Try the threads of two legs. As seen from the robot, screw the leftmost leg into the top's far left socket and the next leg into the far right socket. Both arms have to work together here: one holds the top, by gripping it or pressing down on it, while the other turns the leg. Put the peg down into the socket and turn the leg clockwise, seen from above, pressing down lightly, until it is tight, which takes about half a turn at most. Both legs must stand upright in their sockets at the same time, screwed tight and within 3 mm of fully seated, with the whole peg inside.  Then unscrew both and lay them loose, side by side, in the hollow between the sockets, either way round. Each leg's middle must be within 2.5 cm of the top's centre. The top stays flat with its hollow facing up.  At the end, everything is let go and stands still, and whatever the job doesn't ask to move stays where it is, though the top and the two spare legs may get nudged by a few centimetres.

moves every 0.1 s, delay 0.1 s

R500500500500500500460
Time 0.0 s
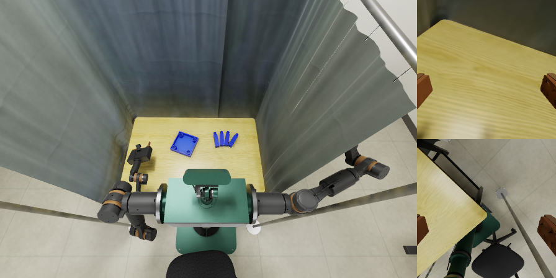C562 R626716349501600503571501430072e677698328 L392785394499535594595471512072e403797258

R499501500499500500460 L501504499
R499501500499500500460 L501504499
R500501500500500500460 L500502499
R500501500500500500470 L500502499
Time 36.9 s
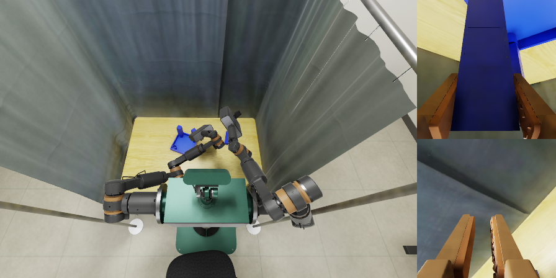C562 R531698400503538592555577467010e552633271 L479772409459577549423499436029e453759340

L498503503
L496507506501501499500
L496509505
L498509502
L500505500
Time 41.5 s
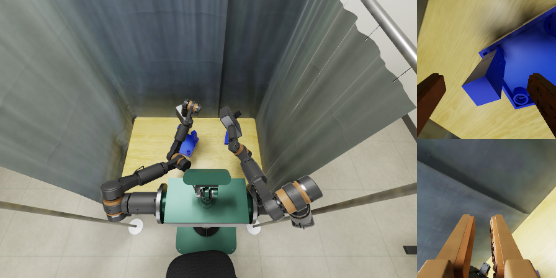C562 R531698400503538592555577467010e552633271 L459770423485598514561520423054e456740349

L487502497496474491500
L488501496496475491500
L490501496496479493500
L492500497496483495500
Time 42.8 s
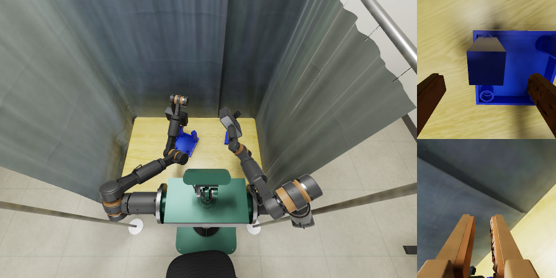C562 R530700401502540591558574466010e552632272 L452772421499600501593501464054e452737352

R492516502495495493500e497500511
R490519502495493492500e497501512
R490521502494492491500e496501513
R488523502493491490500e496502515
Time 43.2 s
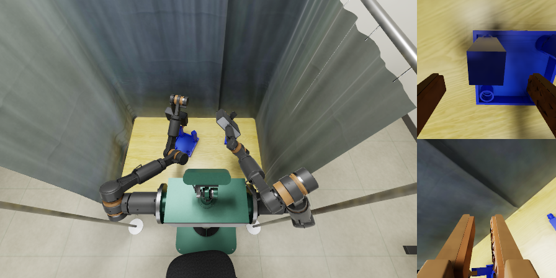C562 R526707401499547588569564467010e551633277 L452772421499600501593501464054e452737352

R486524502493490490500e496502516
R484527501493489490500e495503518
R484528500493487489500e495504518
R483529499493486489500e495504519
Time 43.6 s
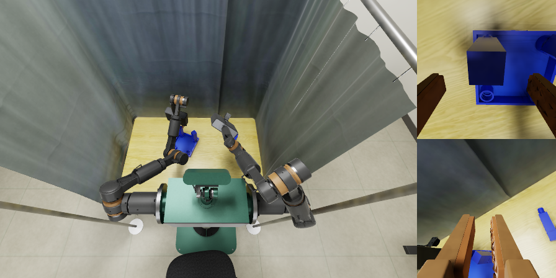C562 R520718402493556582583549474010e549634284 L452772421499600501593501464054e452737352

R481530499493486489500e494505520
R479531497493484489500e494507520
R478532495493483490500e489510515
R478531494494482490500e492509518
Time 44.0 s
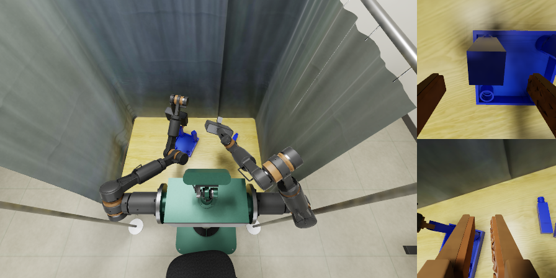C562 R511732401485567573594532491010e547636293 L452772421499600501593501464054e452737352

R476530494495481491500e493509520
R476531493496480491500e494509521
R476530491496481492500e500506526
R472532487495479493500e499508525
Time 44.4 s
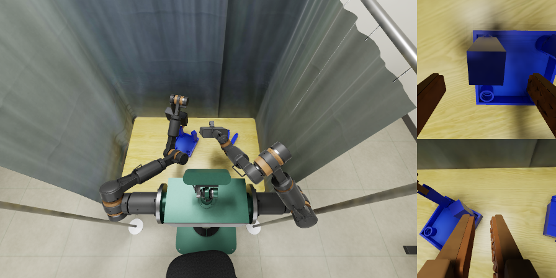C562 R501744398476574563597518516010e542641299 L452772421499600501593501464054e452737352

R474528489497480494500e495511520
R475526488498480495500e494512518
R475525487499480496500e494512517
R475523487500480496500e495512516
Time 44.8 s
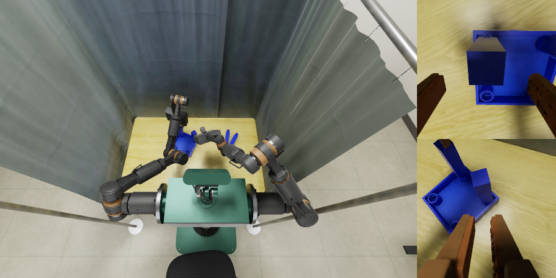C562 R490756393465579550589511545010e541645309 L452772421499600501593501464054e452737352

R475521486500481497500e495512515
R476519487501482498500e495512514
R476518487502482499500e495513513
R478516487502483500500e495512512
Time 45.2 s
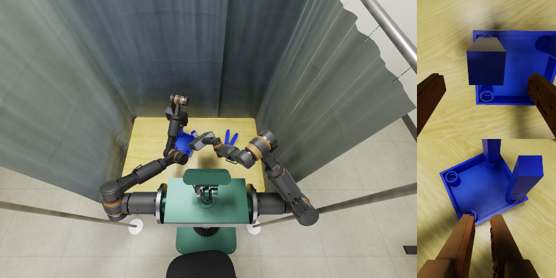C562 R479765387455580540572506569010e539650315 L452772421499600501593501464054e452737352

R479515487502484501500e496512511
R480513487502486501500e496511510
R482511488503487501500e497510508
R482509490503488501500e497509508
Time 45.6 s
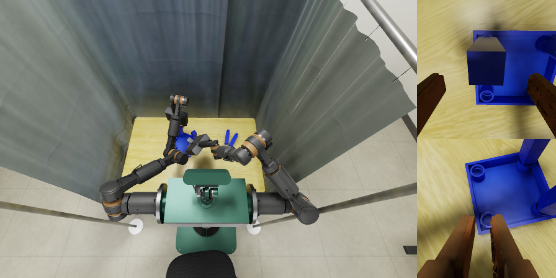C562 R470771382446578531554504584010e537655320 L452772421499600501593501464054e452737352

R485507491502490501500e497508507
R488506492502491501500e498507505
R490505494503492501500e498506504
R491503495502494501500e498505503
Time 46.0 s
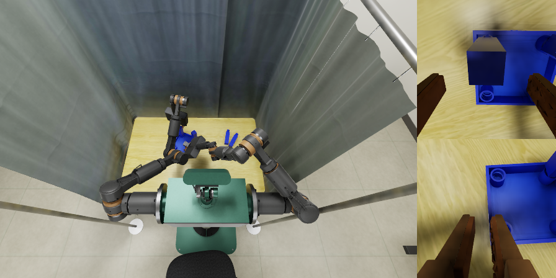C562 R464774378441577526541501591010e536658322 L452772421499600501593501464054e452737352

R494502496501496501500e499503503
R497501498e500502502
Re500501501
hold
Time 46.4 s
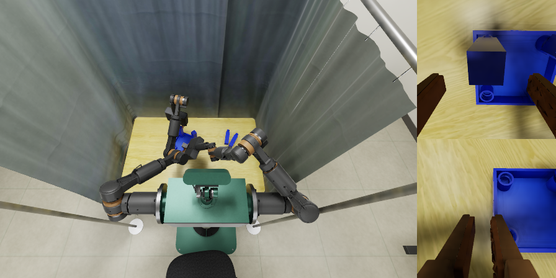C562 R462775377439576524537500593010e535659323 L452772421499600501593501464054e452737352

hold
hold
hold
R495513505500500500516
R491526510500500500516
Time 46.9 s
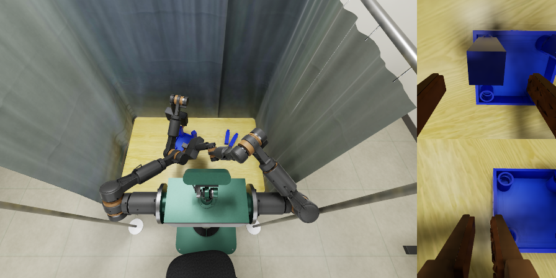C562 R461776377439576524537500593014e535661324 L452772421499600501593501464054e452737352

R489531510500500500508
R490531510
R490531509
R490532509
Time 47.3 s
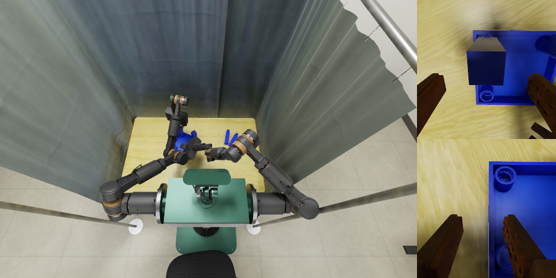C562 R457788382439575524537500593026e531672329 L452772421499600501593501464054e452737352

R492529507
R493525505
R497520502
R499516499
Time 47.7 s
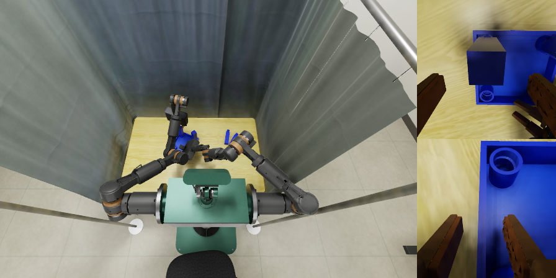C562 R454800385439575524537500593026e530684334 L452772421499600501593501464054e452737352

R500514499e501512507
R500513500e502510508
R499507500500501501493
R500502500500500500493
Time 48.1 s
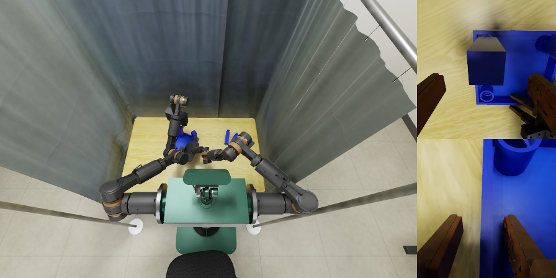C562 R454805385439575524537500593024e530688336 L452772421499600501593501464054e452737352

R501501499500500500486e502500503
R500500500500500501488
R500500500500500500491
R500500500500500500494
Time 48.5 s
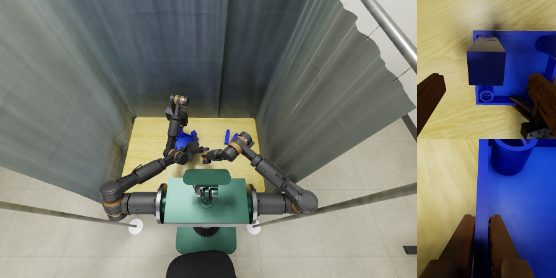C562 R454805385438575524537500593007e530689337 L452772421499600501593501464054e452737352

R500500500500500500495
R500500501500500500495
R500500500500500500495
hold
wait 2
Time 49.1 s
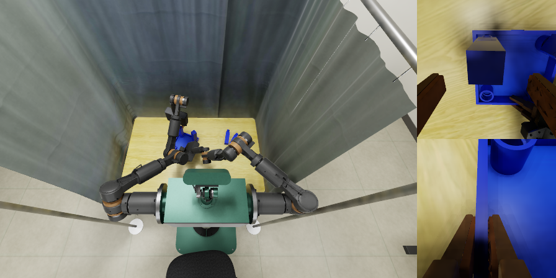C562 R454806385438575525537500593006e530689337 L452772421499600501593501464054e452738352

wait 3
L500510501
L501520502500502500500
L500523500
L500523499
L500515499500500500493
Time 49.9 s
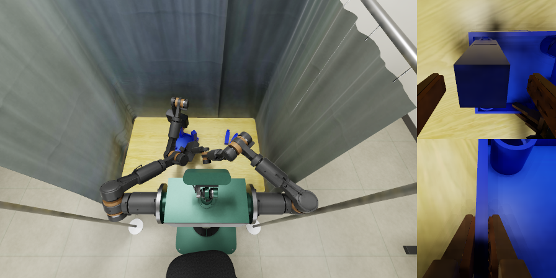C562 R454806385438575525537500593006e530689337 L452779421500600501592500462054e452740351

L500506499500500500493
L500502500499500500485
L500500500500500500485
L499500500500511500485
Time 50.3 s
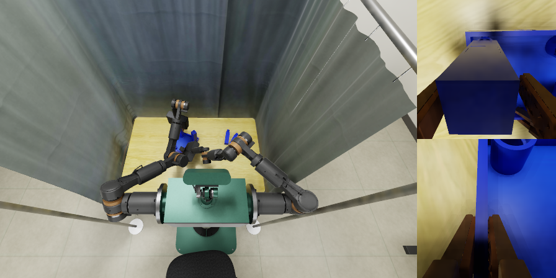C562 R454806385438575525537500593006e530689337 L452782421500600500592501462039e451743350

L500502500500523500485
L500502500500528500485
L500502500500530500486
L499502501500530500493
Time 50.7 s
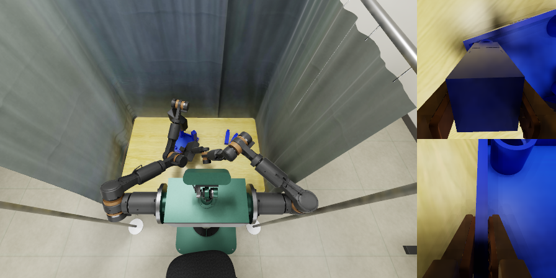C562 R454806385438575525537500593006e530689337 L452782421500600501573501432029e449744351

L499502500500530500493
L499502500500530501493
L499502500500530501490e485509505
L499501500500530500490e484509505
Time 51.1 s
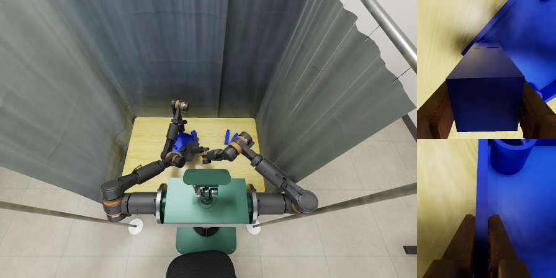C562 R454806385438575525537500593006e530689337 L452782421499600501533501406029e445747353

L498501501500531500490
L499501500500531500490
L498501500500530500490
L499501500501530500490
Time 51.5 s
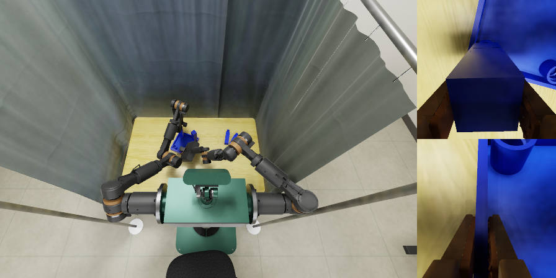C562 R454806385438575525537500593006e530689337 L452783421500600501485501401029e440749355

L499501500501530500490
L499501500500531501490
L498501500500531501490
L499500501500531500490
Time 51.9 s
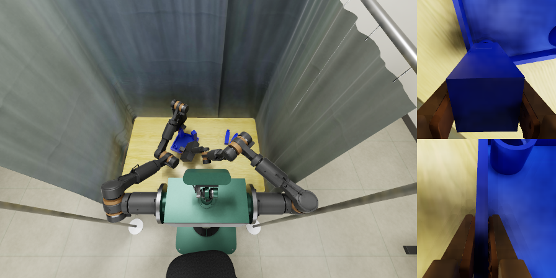C562 R454806385438575525537500593006e530689337 L452783421500600501441501419029e435751357

L499501500500532500490
L499501500500531500490
L499501500500532501490
L498500500500521501490e487500505
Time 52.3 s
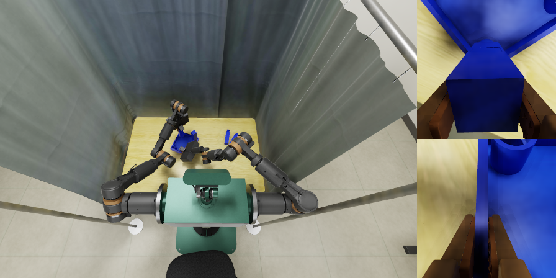C562 R454805385438575525538500593006e530689337 L452783422500600501415501447030e430751359

L500500500500519500490e491500504
L500500500500518500490
L500500500500518500490
L500500500500518500490e493500503
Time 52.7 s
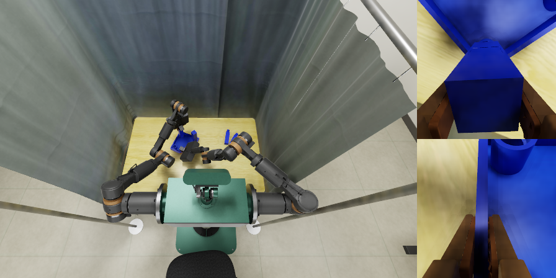C562 R453805385438575525538501593006e530689337 L452783422500600502414501449030e429751359

L500500500500509500522
L500500500500500500522
L500500499500490500512
L501499499
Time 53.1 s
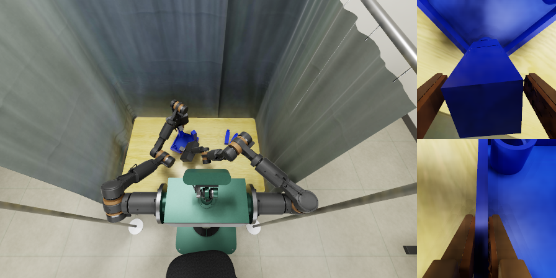C562 R454805385439575525537500593006e530689337 L452783422499600502412500452050e429751359

L500485500
L500471500
L505472499499492501500
L509477496498484502500
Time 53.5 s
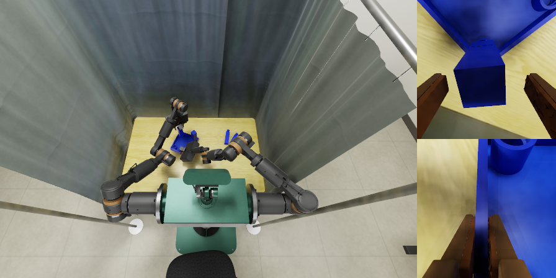C562 R454806385439575525537500593006e530689337 L452776421499600500414499449050e431748360

L515485492499478503500
L518492490498472504500
L519495489499470504500
L517496490500470505500
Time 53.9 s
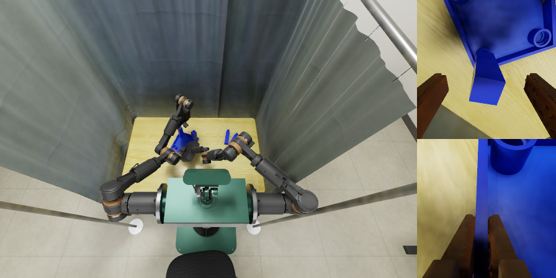C562 R454806385439575525537500593006e530689337 L458771418494600497440494420050e439742359

L518497489500470504500
L518496489501470503500
L517498490502470502500
L517499491502470501500
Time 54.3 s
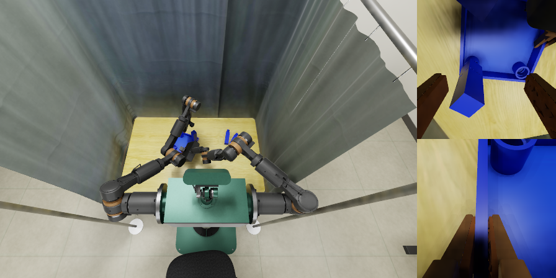C562 R454806385439575525537500593006e530689337 L465769413491599495484493401050e448738355

L517501493503470500500
L517503496504470499500
L518505498504471498500e509504491
L518505499504471497500e507505492
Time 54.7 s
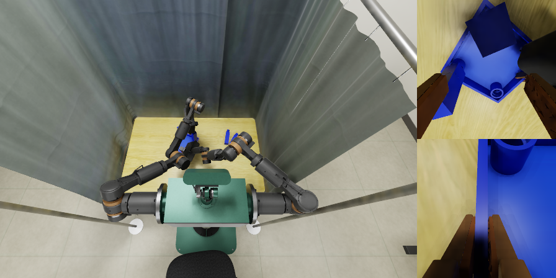C562 R454806385439575525537500593006e530689337 L472770411494600496531498405050e455738350

L514505500504475497500
L513504501503479497500
L507503500501489498500
L502501499
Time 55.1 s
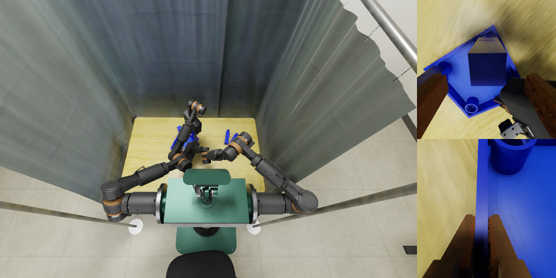C562 R454806385439575525537500593006e530689337 L478772411499600501562501422050e458739347

hold
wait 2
L499510500
L498519500
L499522500
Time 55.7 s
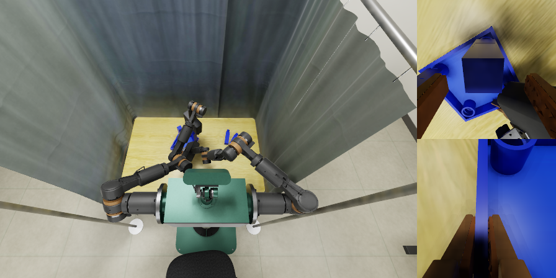C562 R454806385439575525537500593006e530689337 L478774411499600500563501422050e459740346

L499523500
L499514499500500500493
L500506499500500500493e494507502
L500502500500500500485e494504503
